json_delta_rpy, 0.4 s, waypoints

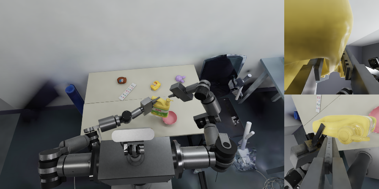R 453 -246 397, 25 55 -79, -33 -72 -61, 0. L 484 -172 318, 54 -84 -3, 8 2 100, 19. Camera -162 -32 1417, 53 -1 -85, -6 -100 -2

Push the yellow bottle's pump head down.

{"right": {"position": {"x": 1.4, "y": 1.5, "z": -3.1}, "rotation": {"roll": 0.2, "pitch": 0.0, "yaw": -0.3}}, "left": {"position": {"x": -0.1, "y": 0.0, "z": -0.1}, "grip": 0.00}}
